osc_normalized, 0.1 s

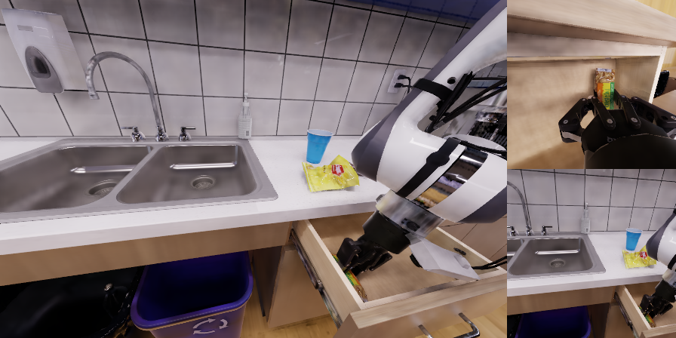R 413 126 60, 1 40 -91, 5 91 40, 39. Camera 250 410 441, 86 -23 -46, -24 -97 5

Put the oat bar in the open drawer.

[0.000, 0.000, 0.000, 0.000, 0.000, 0.000, 1.00]
